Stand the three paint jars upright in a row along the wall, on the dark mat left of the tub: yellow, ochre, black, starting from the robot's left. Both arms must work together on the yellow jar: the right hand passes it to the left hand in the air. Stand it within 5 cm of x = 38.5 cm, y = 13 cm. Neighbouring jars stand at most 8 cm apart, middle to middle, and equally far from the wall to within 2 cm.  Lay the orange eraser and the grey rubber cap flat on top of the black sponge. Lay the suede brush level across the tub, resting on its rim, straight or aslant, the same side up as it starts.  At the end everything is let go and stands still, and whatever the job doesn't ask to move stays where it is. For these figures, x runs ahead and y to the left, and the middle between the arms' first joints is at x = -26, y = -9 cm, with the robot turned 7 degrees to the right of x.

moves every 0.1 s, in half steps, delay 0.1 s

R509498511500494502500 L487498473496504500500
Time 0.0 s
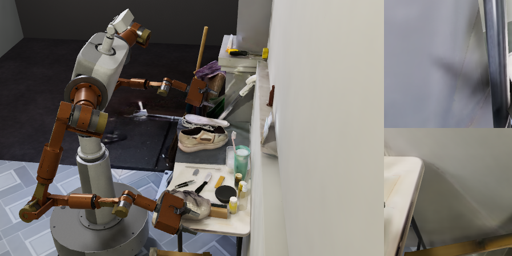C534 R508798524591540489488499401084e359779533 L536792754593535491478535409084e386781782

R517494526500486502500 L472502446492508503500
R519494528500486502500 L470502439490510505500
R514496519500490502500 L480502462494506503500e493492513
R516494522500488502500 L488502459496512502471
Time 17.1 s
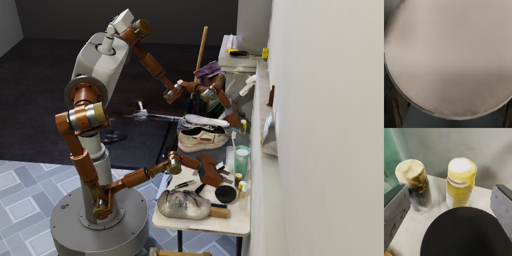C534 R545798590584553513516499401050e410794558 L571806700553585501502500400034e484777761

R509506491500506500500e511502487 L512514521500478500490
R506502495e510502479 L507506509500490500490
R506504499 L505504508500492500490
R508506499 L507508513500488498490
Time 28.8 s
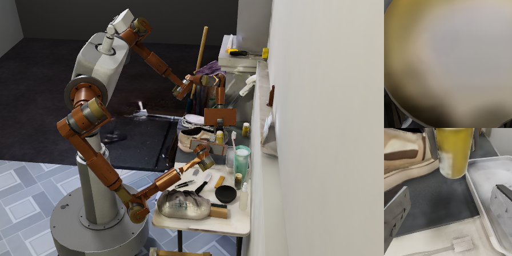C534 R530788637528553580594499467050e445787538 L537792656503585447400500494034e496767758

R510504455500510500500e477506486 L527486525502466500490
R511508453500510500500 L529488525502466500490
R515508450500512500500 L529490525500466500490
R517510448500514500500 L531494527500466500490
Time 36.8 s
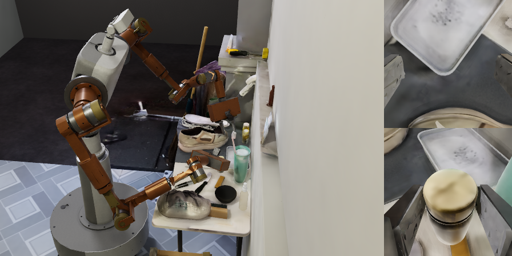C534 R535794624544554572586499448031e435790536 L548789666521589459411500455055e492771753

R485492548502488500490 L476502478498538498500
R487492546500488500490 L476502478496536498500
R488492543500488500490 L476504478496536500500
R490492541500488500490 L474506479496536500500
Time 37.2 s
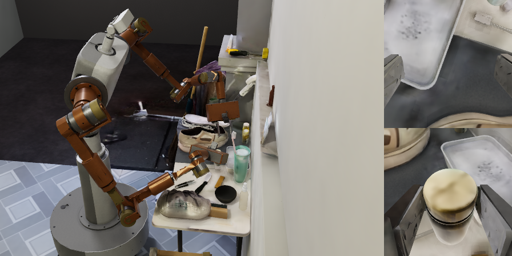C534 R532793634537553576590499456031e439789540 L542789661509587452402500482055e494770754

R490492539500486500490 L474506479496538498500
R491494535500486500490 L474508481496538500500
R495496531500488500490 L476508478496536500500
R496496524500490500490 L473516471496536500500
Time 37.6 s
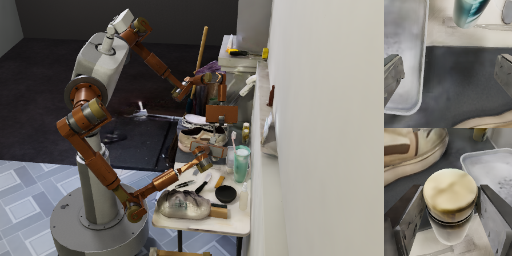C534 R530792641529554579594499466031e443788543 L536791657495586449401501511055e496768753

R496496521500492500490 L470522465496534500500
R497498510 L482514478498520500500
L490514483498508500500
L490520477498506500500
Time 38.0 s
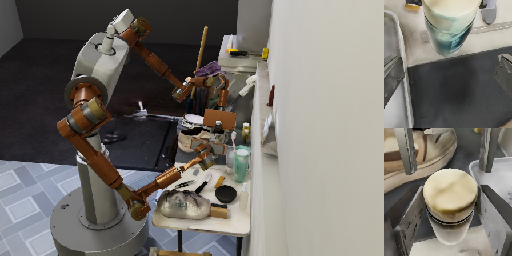C534 R530792644526554580595499469031e445787545 L532795651486585449404501528055e497767750

Re493502513 L490518479500506500500
Re493502513 L492514483
L494512484
L495512486
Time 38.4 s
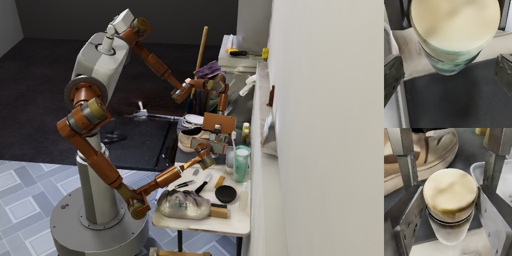C534 R530791645526553580595499470031e445787546 L531798647485585449405501530055e496767748

L497510490
L497508492
L497506494
L497506494
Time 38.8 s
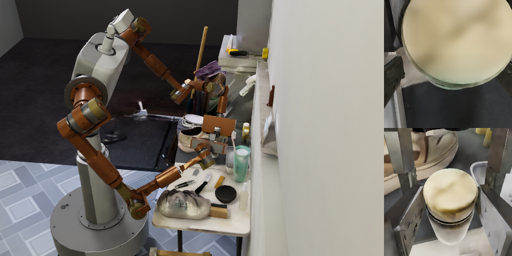C534 R530791644526554580595499469031e445787546 L530800645485585449405501530055e495768746

L497506492
L497506492
L500504496500502500460
Re495502511 L500502500500502500460
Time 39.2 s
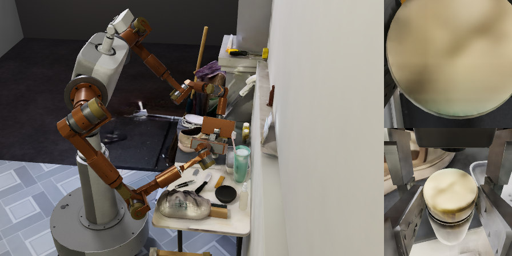C534 R530791644526554580595499469031e445787546 L530801644485585449405501530035e495768745

Re495502511 L500500500500500500465
L500500500500500500467
L500500500500500500467
L500500500500500500467
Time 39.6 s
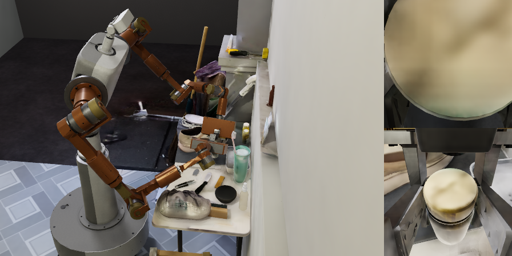C534 R530791644526554580595499469031e444788547 L530801644485585449405501530034e495768745

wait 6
R500498500500500500520
R500498500500500500520
R500500500500500500512
hold
hold
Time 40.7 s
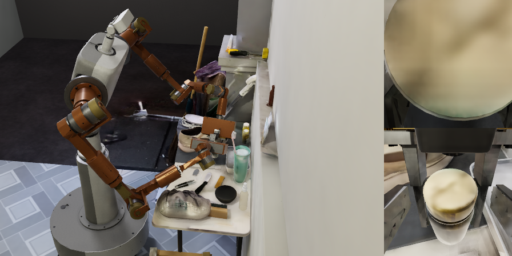C534 R530791644526554580595499469051e444788547 L530801644485585449405501530034e495768746

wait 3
R499496490 L512490521500490500490
R496490480 L524478542500480500490
R494492479498500502500 L530480537500472500490
R496496476496502502500 L533488527502466500490
R498498476494502501500 L532492519502466500490
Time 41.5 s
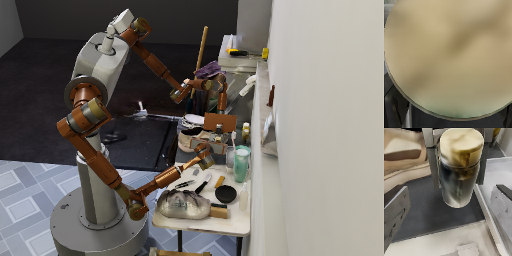C534 R529789641526554580595500469051e445787545 L536798651495585448401500510034e494770750

R500502476492500503500 L532492515500466500490
R501506474488502503495 L531492513500466500490
R503508470486504503495 L529496513502464500490
R503510468486502505500 L530498515502464500490
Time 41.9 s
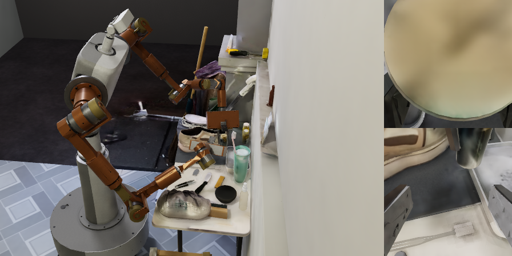C534 R529790634526561575595500467047e446787542 L543796654509586449401500483034e491772752

R505514467484502506500 L530498515500466500490
R507514469484504506500e512494503 L528498515500466498490
R505516471484504506500e511496507 L528500515500466500490
R507516471484504506500 L526504517500464500490
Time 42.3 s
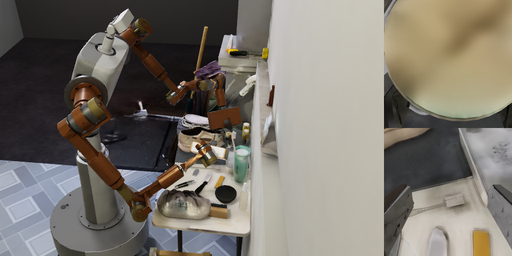C534 R530794627524571566594500465047e450785541 L549796658522585453410500457034e488774751

R507516471484504506500 L526504519500464500490
R507516473484504506500 L526506519500466500490
R507518473484502506500 L526508521500466500490
R507520473484502506500 L524510522500466500490
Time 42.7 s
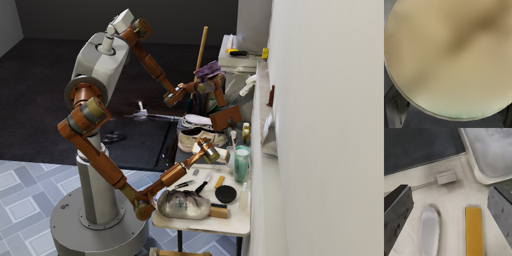C534 R531798622523579557593500463047e454783541 L555796662534585460425500434034e485776748

R509520473484502506500e513494513 L524510522500464500490
R510522475484500506500e512496517 L524510522500464500490e482510478
R508524477485502508500 L525510524500466498490
R508526477484502506500 L524512522500466498490
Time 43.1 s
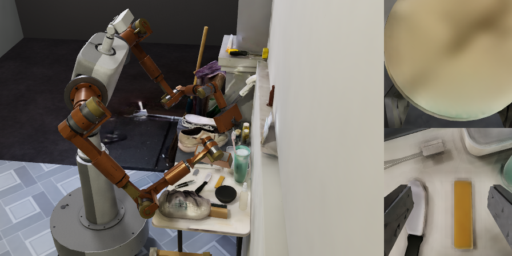C534 R533803616519586547592500462047e457782541 L561798667544585471445500416034e482778745

R508528479486500505500 L524514522500464500490
R506526483488500505500 L522516522500466500490
R507524487490500503500e502500518 L524516522500466500490
R505526491492500503500e496504522 L524518522500464500490
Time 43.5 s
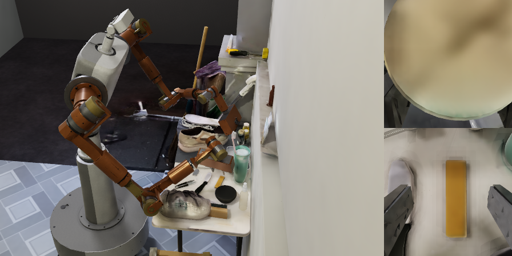C534 R535809611517591538592499462047e459780542 L566803672550585484470500405034e480778741

R504526496494500503500 L524520522500464500490e509492489
R504530498 L524526520500466500490e511492493
R504530500498500502500 L522526518502472498490
R502520500 L511518511502482500490
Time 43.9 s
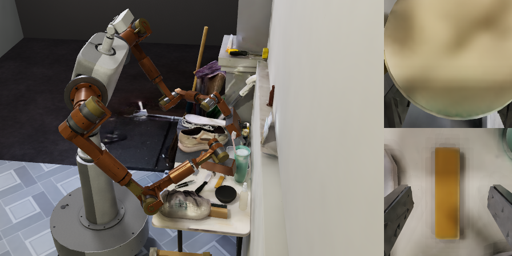C534 R536814611515592536592500462047e459781545 L571808677553585498496500400034e481777738

R502516502e490506519 L504518504500492500490
R500516504e486508522 L504520502e505498514
R499514506 L500522504e508498517
R500512502 L502518504500498500490
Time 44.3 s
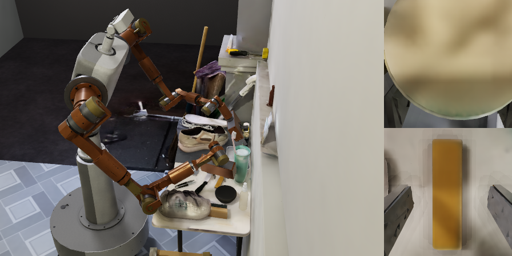C534 R536818612515592535592500462047e457782547 L572811677553585499499499400034e481777738

R500510502 L502512502
R500508500 L500510500500498500490
R500508500e491504515 L500510502
R500508502e492504519 L502510502e511494511
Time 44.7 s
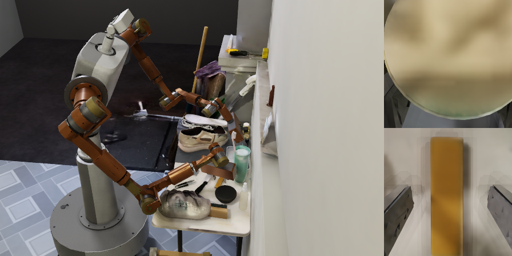C534 R536819612515592535592500462047e456782548 L572814678553585500501499400034e481777739

R500508502 L502508500500498500490e513494511
R500506502 L502508502
L500504502
hold
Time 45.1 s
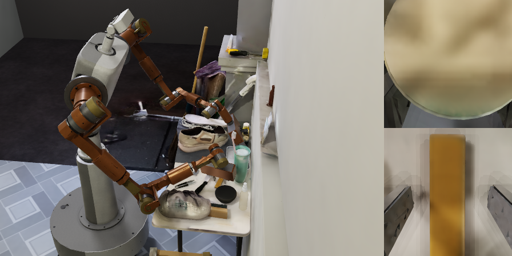C534 R536821612515592535592500462047e455783550 L572816677553585500502499400034e482777740

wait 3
R500502500
R500504500
hold
R500504500
R502504500
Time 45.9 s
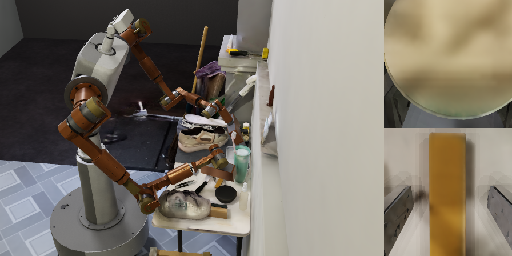C534 R536821612515592535592500462047e455783550 L572816677553585500502499400034e482777740

R500504498e493502515 Le511494507
R500502500498500500460e493502515 L500500500500500500514e511494507
R500500502498500500460 L502500500500500500510
R500500500500500500475 L500500500500500500505
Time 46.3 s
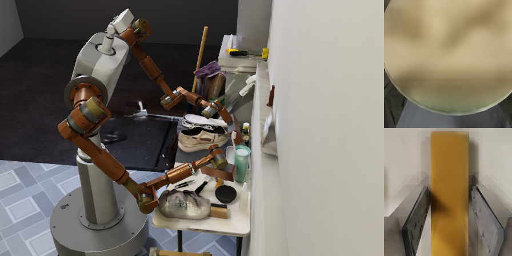C534 R536822612515593535592499462022e454783551 L572816678553585501502499400047e483776741

R500500500500500500479
R500500500500500500479
R500500500500500500479
hold
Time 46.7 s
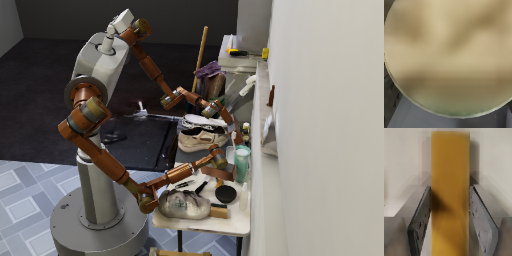C534 R536822612515593535592499462022e454783552 L572816678553585501502500400045e483776741

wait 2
R497478494500510500490 L490484499
R497458490500520500490 L480470500500502500500
R498456484500528500490 L468460503500506500500
R498462478500532500490 L457454508500510502500
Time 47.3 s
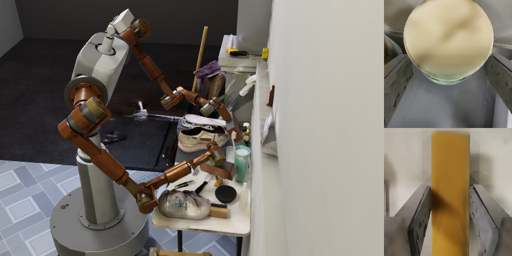C534 R536815610519593532586500449022e453784552 L568809677553585499500499400045e483777743

R499464470500534498490 L462458518500510502500
R500464464500534498490e483506514 L470460525500508500500
R506466457500530500490e491502511 L476458537500506500540
R510468455502528500490 L480456544500506500540
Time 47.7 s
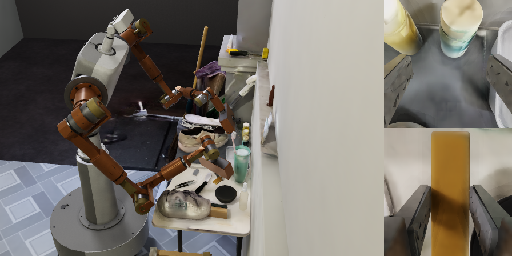C534 R536807603527593527571500430022e451784554 L561800683553585496493499400065e482778747

R509476465500522500490 L487468535500504500519
R507486469500518500490 L488466537500504500500
R509488465500518500490 L485458546500508500500
R507490469500516500490 L488464543500506500500
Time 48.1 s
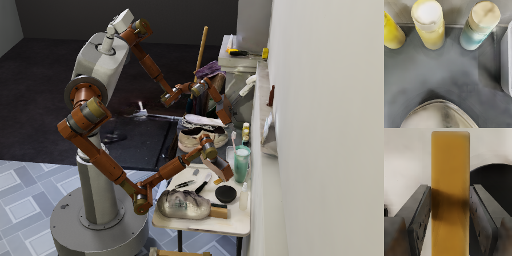C534 R537804596530593523561500420022e451784554 L558793690552585494489499401085e482778753

R506500479500510500490 L488464543500504498500
R504508483500506500490 L489460545500506498500
R503508488500506498490 L490466541502506500500
R501504494e491504509 L494482523
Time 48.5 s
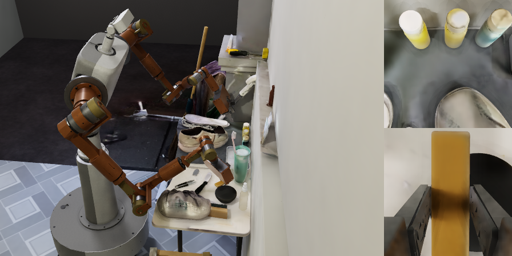C534 R539804591532592521555500416022e450785553 L556785700553585492485499401085e483778760

R500512496 L496484519
R500520498 L494482523500504500500
R500520498500502502490 L494482521
R500516498 L496486517e496502502
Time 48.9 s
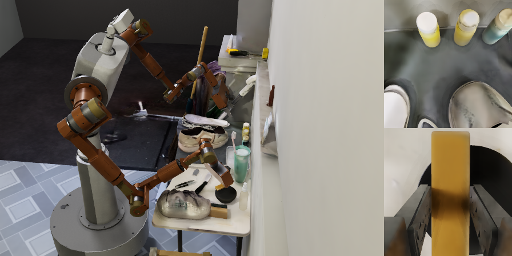C534 R539807590533593520553499415022e448786553 L554780705552585491483500401085e484777763

R500512500 L497488512e494504499
R500510500 L497490510500502500500
R500508500 L499494508
R500508500 L499494508
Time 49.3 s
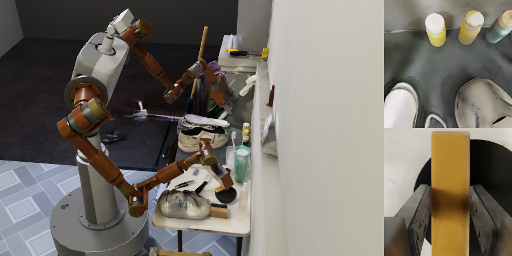C534 R539810590532593520552500415022e447786553 L554778707552585490482500402085e484777764

R500506498 L497494508
R500506498 L499494506
R500506500 L499494506500502500500
R500504500 L498496504
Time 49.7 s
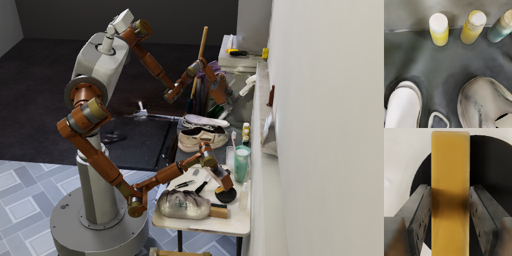C534 R539811589532593520552500415022e446786553 L553777709552585490482500402085e484777764

Le493506495
Le493506493
hold
hold
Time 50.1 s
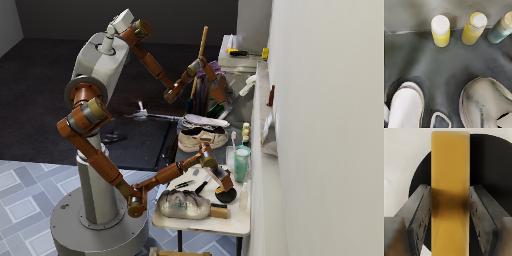C534 R539811589532593520552500415022e446786553 L553777710553584490482500402085e483777764

hold
R500500500500502500514
R500500500500502500511
hold
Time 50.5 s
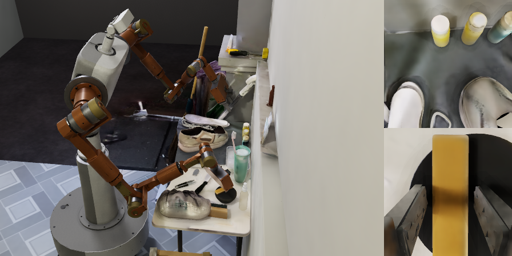C534 R539811590532593520552500415035e446786553 L553777710553584490481500402085e483777764

hold
hold
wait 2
R496484504500498500500
R495468509500496500500
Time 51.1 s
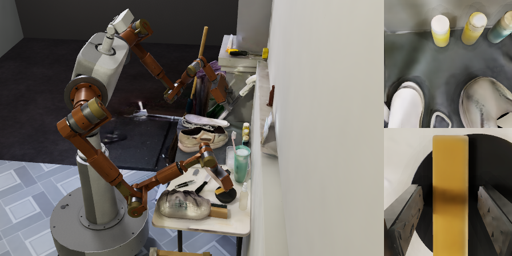C534 R538811589532593520552500415034e446786553 L553777710553585490481500402085e483777764

R484474518498490502500
R477478528498486502500
R468488543496482504513
R459496552494476505513
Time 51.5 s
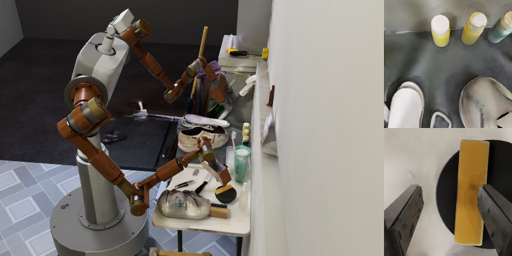C534 R535806594529594520558500419039e448786555 L553777710553585490481500402085e483777764

R463496548496478504500
R462500546496480504500
R459502550496476504500
R461502550496476504500
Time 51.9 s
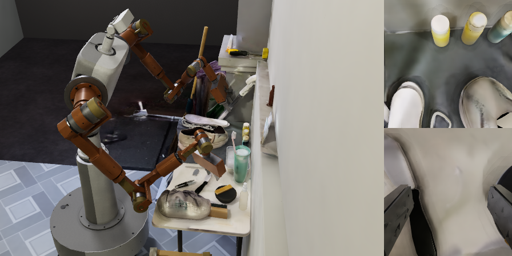C534 R525806606521595522573500432047e448785559 L553777710553585490481500402085e483777764

R463504550494478505500e495498531
R459508552494476505500e493500533
R459508550494478503500
R461514550494478503500
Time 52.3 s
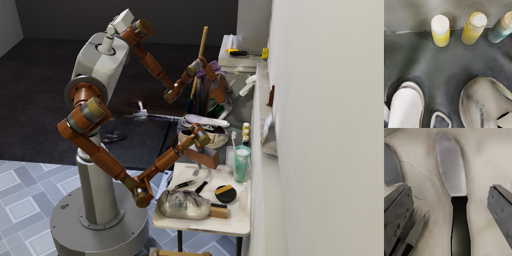C534 R517807616515596522583500444047e447785564 L553777710553585490481500402085e483777764

R461520550494478505500
R468516541496482502500
R479520530498486500500
R482526524498490502500
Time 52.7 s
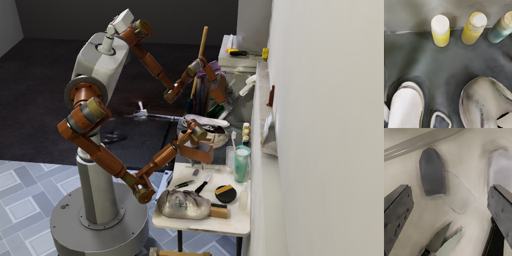C534 R509811627510597520591500458047e446785568 L553777710553585490481500402085e483777764

R489518513498494502500
R497518506
R499524506
R498524504
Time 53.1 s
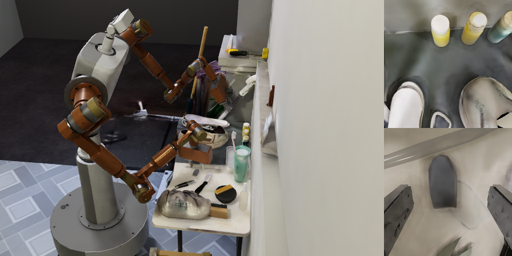C534 R508816629509598520592500460047e445785568 L553777710553585490481500402085e483777764

R500518502
R500514502e503502490
R500510502e505500489
R500510500
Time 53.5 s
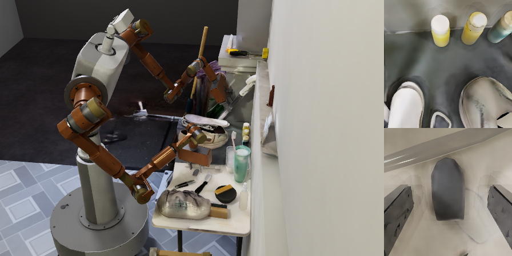C534 R507819630508598520592500461047e444786568 L553777710553585490481500402085e483777764

R500510500
R498510502
R498510502
R500506500
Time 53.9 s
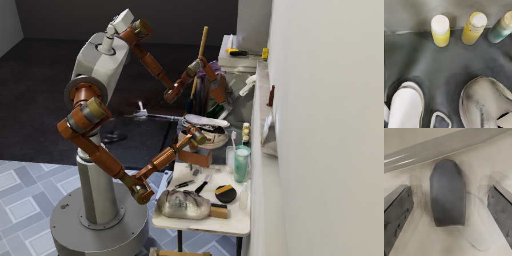C534 R508821630509598520592500461047e443786567 L553777710553585490481500402085e483777764

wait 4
R500502500
R500504500
R500504500
R500506500
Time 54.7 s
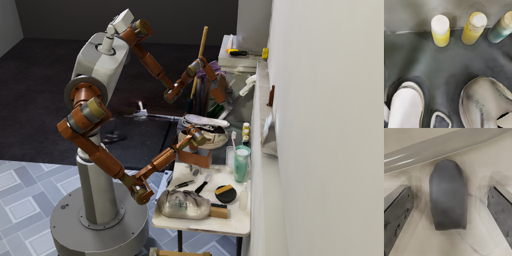C534 R508822630508598520592500461047e443786567 L553777710553585490481500402085e483777764

R500506500
R500506500
R500502500500498500460
R500500500500498500460
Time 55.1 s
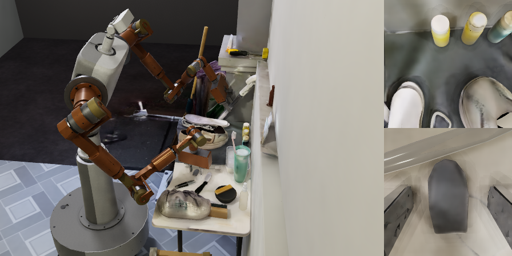C534 R508822630509598520592500461026e443787567 L553777710553585490481500402085e483777764

R500500496498500500475
R500498498498500500477
R500500500500500500477
R500500500500500500477
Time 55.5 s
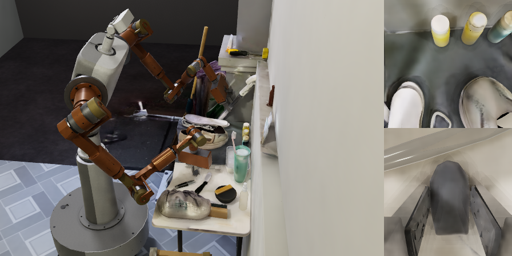C534 R508822630508598520592500461024e443786567 L553777710553585490481500402085e483777764

R504482496
R505464491500502500490
R516462478500508500490
R523468468500512500490
R532474457500516498490
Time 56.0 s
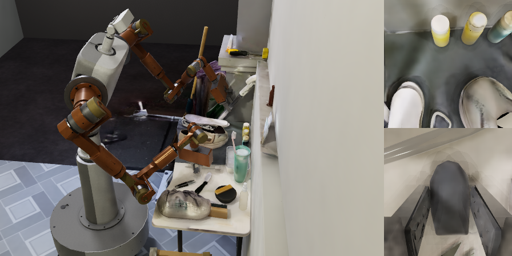C534 R510815626509598519590500457024e446785566 L553777710552585490481500402085e483777764

R537478450500518500490
R535480450500518500490
R537482450500518500490
R539484446500518500490
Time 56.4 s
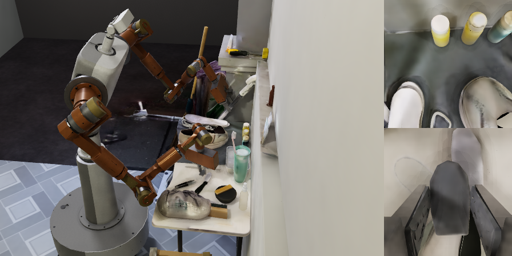C534 R517811617511598518585500447024e450784563 L553777710552585490481500402085e483777764

R541484446500518498490
R539484446500520500490
R539486446500520500490
R539486446500518500490
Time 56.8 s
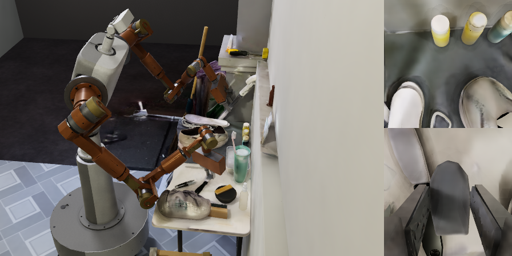C534 R527808603514598516575500434024e454782559 L553777710552585490481500402085e483777764

R539488444500520500490
R541488444500520500490e514492495
R541490446500518500490e514492497
R539492446500520500490
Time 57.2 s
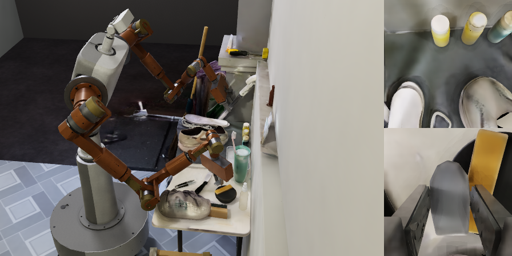C534 R534805592516598513565500424024e458781556 L553777710552585490481500402085e483777764

R537494448500518500490
R532496457500514498490
R516498478500508500490
R511506485500506500490
